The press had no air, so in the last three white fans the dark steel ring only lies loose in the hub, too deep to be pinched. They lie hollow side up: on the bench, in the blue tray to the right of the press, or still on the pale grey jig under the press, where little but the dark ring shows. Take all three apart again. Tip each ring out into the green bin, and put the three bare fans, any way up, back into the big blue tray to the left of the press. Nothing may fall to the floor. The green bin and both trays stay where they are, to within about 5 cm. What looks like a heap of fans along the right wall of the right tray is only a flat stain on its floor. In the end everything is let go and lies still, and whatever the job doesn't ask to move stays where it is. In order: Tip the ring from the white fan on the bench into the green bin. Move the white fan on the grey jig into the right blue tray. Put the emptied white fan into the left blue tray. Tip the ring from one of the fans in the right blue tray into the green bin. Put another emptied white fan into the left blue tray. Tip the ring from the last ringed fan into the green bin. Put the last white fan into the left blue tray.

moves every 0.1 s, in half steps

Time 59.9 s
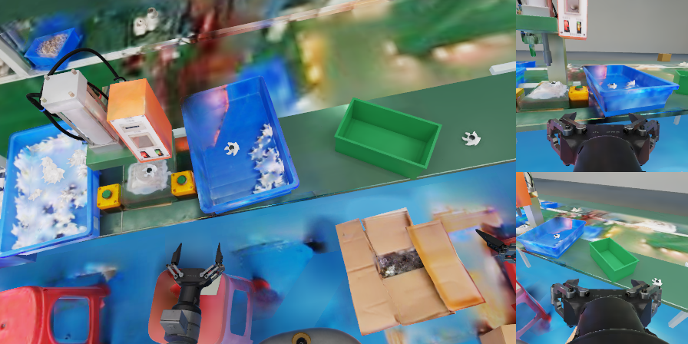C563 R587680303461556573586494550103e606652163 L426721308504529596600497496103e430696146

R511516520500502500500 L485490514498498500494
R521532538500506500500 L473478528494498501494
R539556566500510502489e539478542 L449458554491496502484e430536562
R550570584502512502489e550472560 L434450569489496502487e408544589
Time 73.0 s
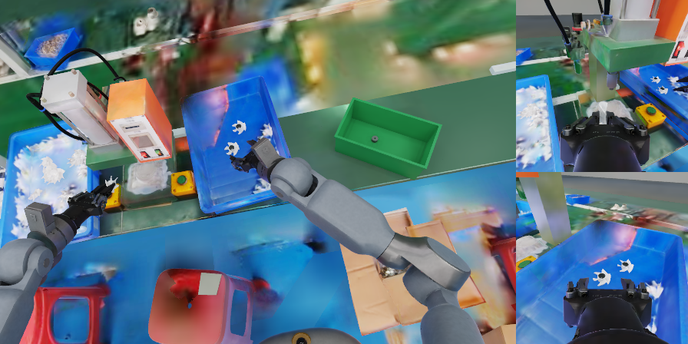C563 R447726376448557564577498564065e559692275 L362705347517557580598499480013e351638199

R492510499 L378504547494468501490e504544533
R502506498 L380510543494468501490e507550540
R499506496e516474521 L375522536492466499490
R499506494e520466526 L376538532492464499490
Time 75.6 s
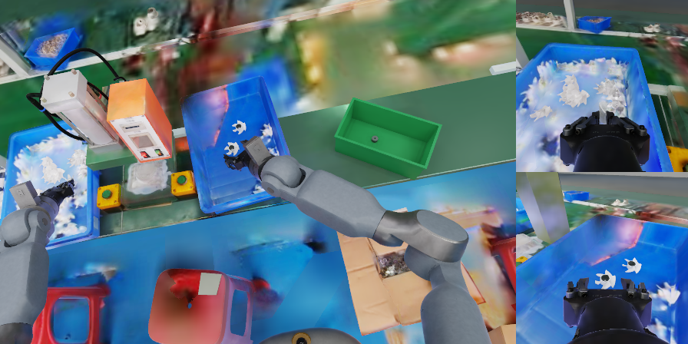C563 R441733381448557564577499563065e557680286 L312732363479567572595498530013e359660226

R482528529 L488538512
R491516515500502498460 L487518504500498500529
R495508503500500498460 L492506499498498500529
R498502500500500500460 L494498499500500500524
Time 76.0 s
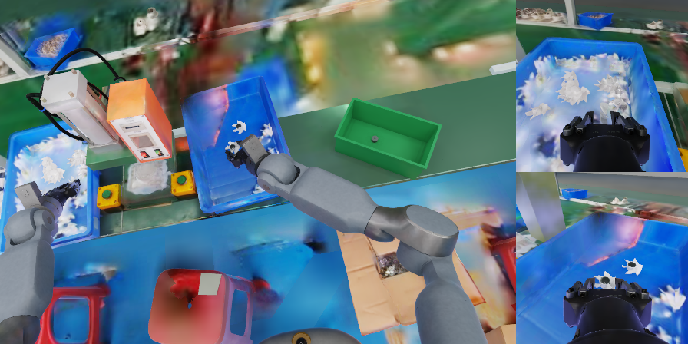C563 R439736385450558564578498563040e553678288 L311736365479567571595498530037e361662230

R496502497500500500461 L496498499500500500508
R496502497500500500461
R496502497500498500461
hold
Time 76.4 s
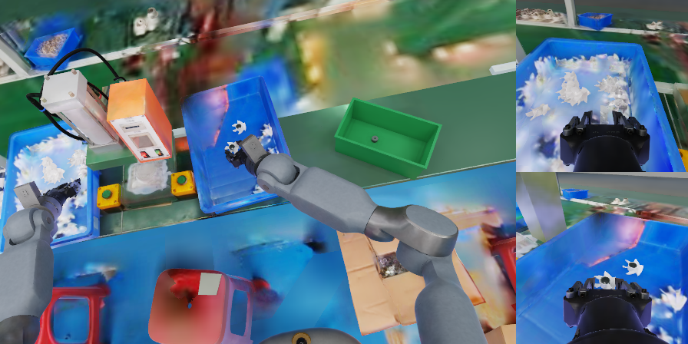C563 R439736385449558564577498563040e554678288 L311736365479567571595498530041e361662229

hold
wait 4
R513476496500498498490 L506474489
R524452492503496496490 L512450478500502500500
R557422500514490488490 L539416475504512501500
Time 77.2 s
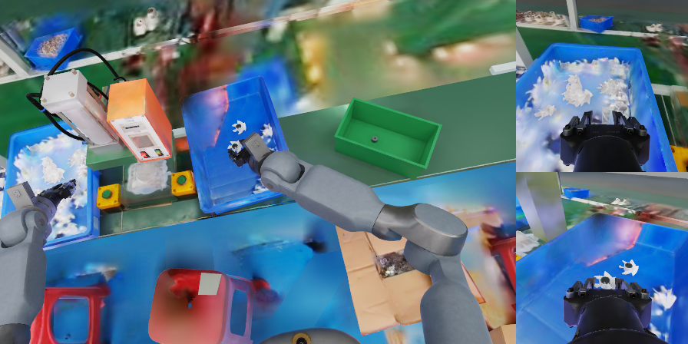C563 R444731383450558564576494565040e559675289 L312729361479567571596498530041e358659224

R579408500521482484490 L567400476506522501500
R601408504526476478490e613416506 L597402481510532502500
R603414503529474477490e610408498 L616418487510536502500
R609422504529474473490 L635448486510538500500
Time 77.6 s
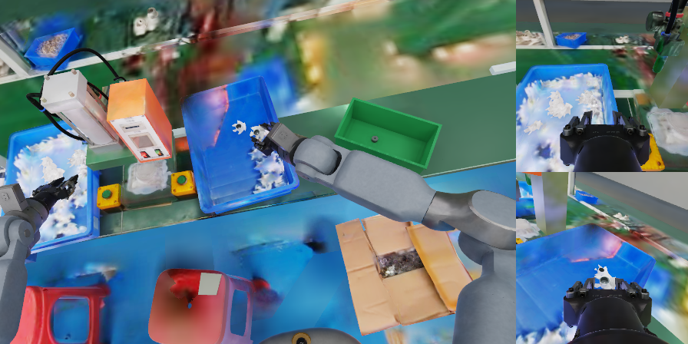C563 R465715385448555566561470573040e580660288 L330711357494562578600499509041e353650211

R611430504529474473490 L641462485510540500500
R616444509529474473490 L644482482508538499500
R625460515529474473490 L644486482510538500500
R629486518529476473490 L646494480509538498500
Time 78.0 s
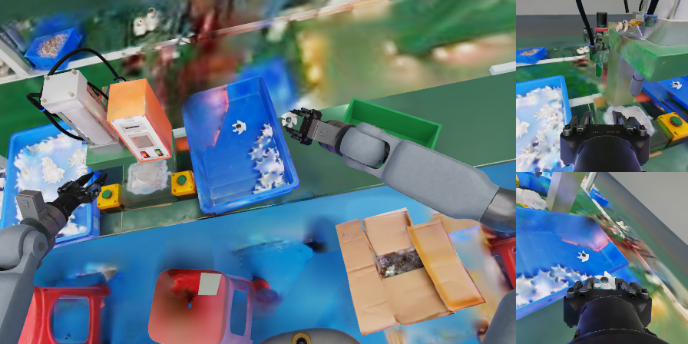C563 R491706388446550567538443573040e598647281 L357705354516556581598499482041e351645204

R630504522529478473490e560484448 L640498479509536498500
R633514516527478472490e553496445 L642498479509536498500
R638516513525480472490 L642502477509536498500
R641516510527480472490 L642500481509534496500
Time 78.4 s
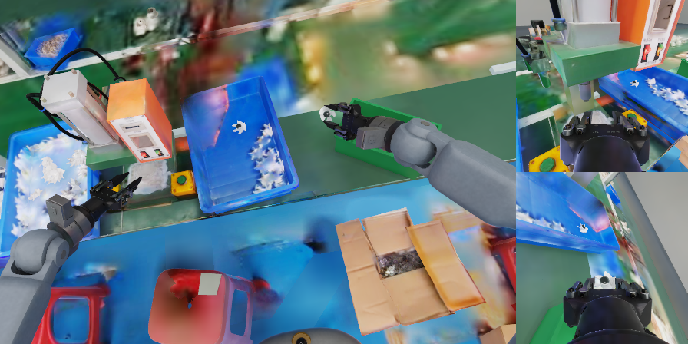C563 R514708391444548568515425565040e608644271 L381704351534551579592500461041e351645203

R637514505527480472490 L644502482507534493500
R637518505532476467490 L645498486507536493500e511542520
R633524504538472460490e526508458 L643494488507536493500e513550529
R605546503544466451490e513520476 L640488493507534493500
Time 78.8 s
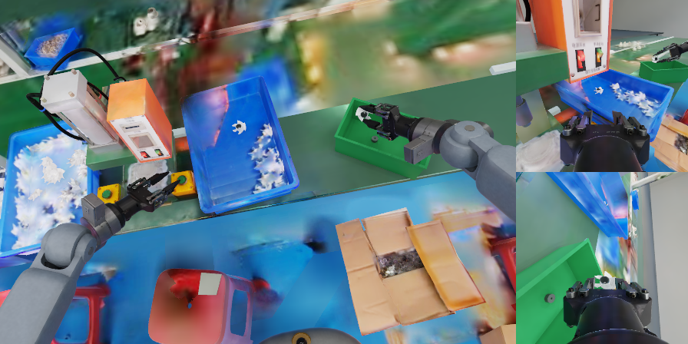C563 R544712392442545568477411539040e614643263 L414704348557545569577499437041e354653208

R579564502549460446490 L637486495507536493500
R537578499549454442490 L638476503508536491500
R514582501552452440490 L632476510508534491500
R500564500554452441490 L627470519508534491500e540558579
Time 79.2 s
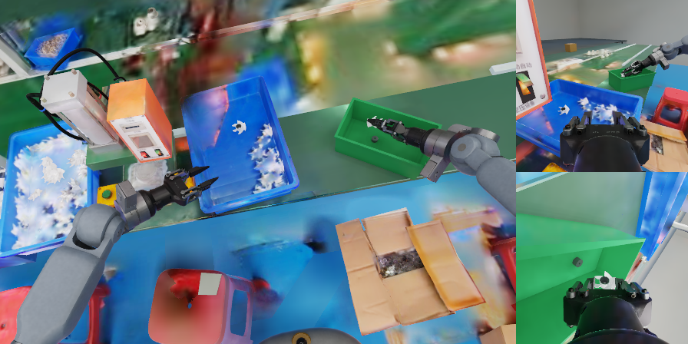C563 R551724393439545565438422496040e613646264 L439701347573539556561499421041e357661219

R502544500554456441490 L620468524508532491500e549554586
R502518502554456441490e493508505 L584470528505522493500
R495502503556456441490e497504504 L555476522503514496500
R497494504547464454490 L522490514500506498500
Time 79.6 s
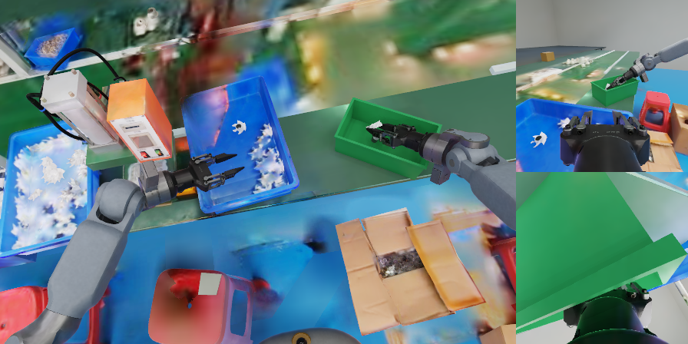C563 R551729394439547563421472445040e611647266 L458695352584534543545500411041e365668233

R494500497533472463490 L507496505
R492470501519488485490
R488446500507498505490
R489414496504502513490
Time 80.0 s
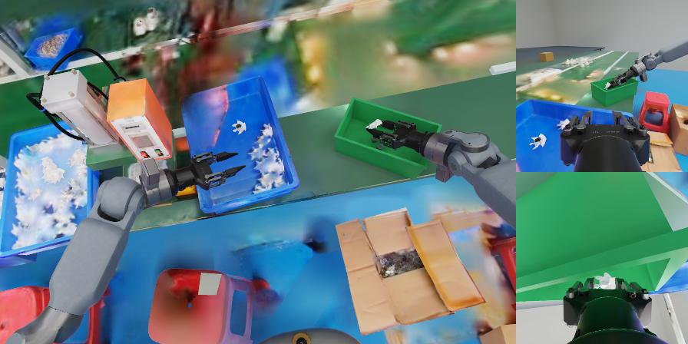C563 R550725393438546564424487436040e612645265 L458695352584534542545499411041e366669234

R487394496505504517490
R486406497505504515490
R487434494502502511490e515496474
R491466496e509504485
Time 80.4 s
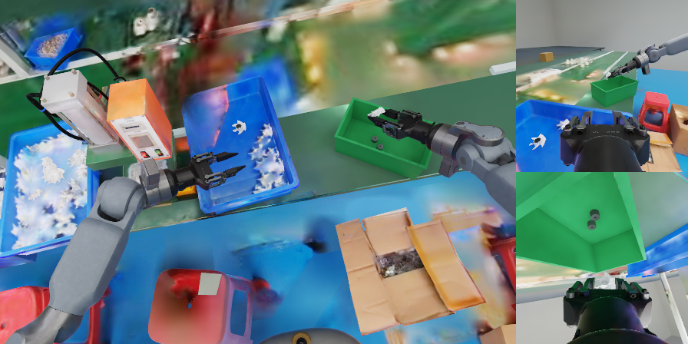C563 R549708392436539566424481438040e616642260 L458695352584533542545499411041e366669234

R494488499
R496504497
hold
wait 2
R476496489495498507490
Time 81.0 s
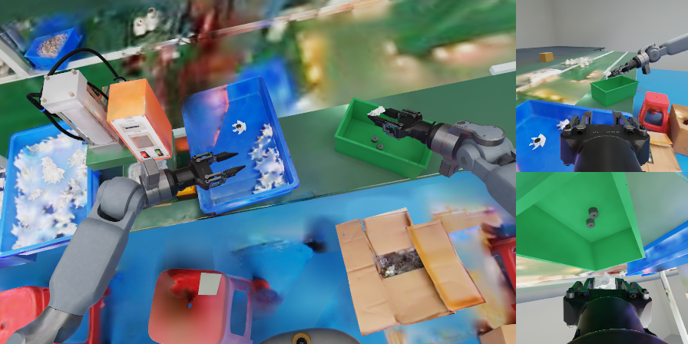C563 R548707392436538566424479438040e617642259 L458695352584533542545499411041e366669234

R453494481491496517490
R417492466481492527490
R392492456474490532490
R377486451471488535490
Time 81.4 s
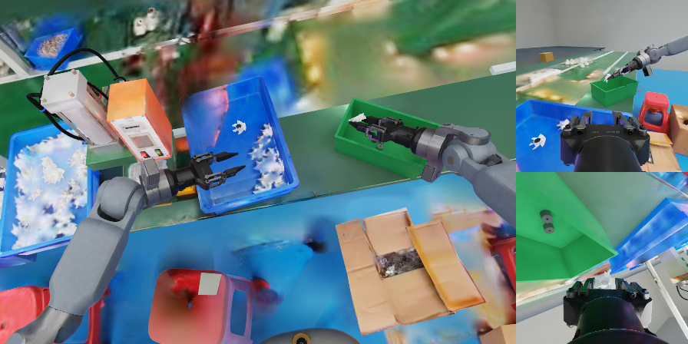C563 R531706385426534558433456440040e615644261 L458695352584533542545499411041e366669234

R373488448467486537490
R375488449463486534490e478536520
R377486451464486532490e476542520
R377484451462488532490
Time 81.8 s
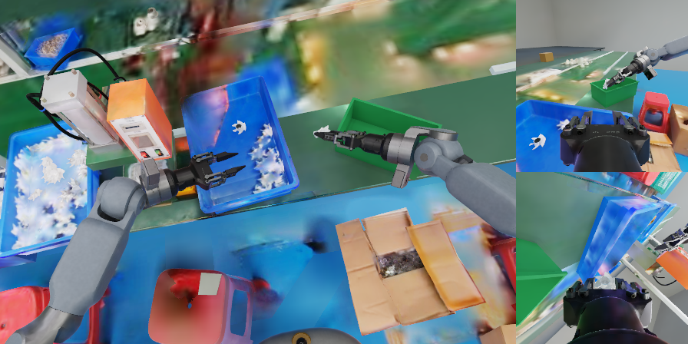C563 R506704375413527542453427451040e610650266 L458695352584533542545499411041e366669234

R377488451460486529490
R377486451459484525490 L515506507
R380488456457486523490 L528512513
R386486459460486519490 L541518518
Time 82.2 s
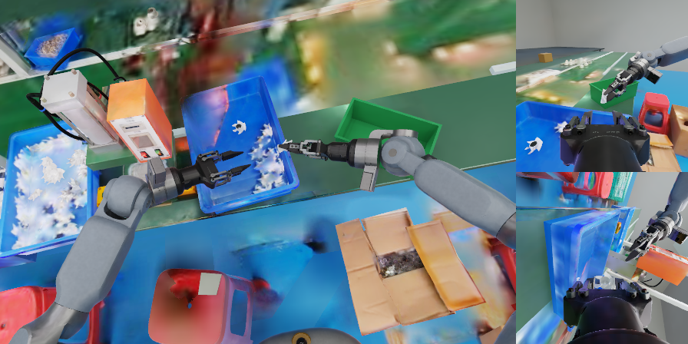C563 R480703364405521525472408474040e602656273 L463696354585533542545499411041e368670237

R390486459462486517490e446534537 L542520524
R418484471478492510490e463522524 L537516521
R445488478491496504490 L525514517
R476492489 L508508510500500502460
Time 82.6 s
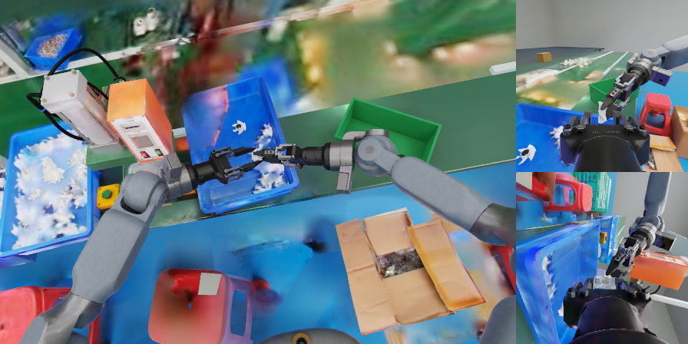C563 R466701359403519517479403486040e596660278 L469699357585533542545499411041e372673241

R489494496 L501504504500500502460
R501496504 L495502503500498500470
R501496504 L498502502500500500487
R501498504 L498502502500500500487
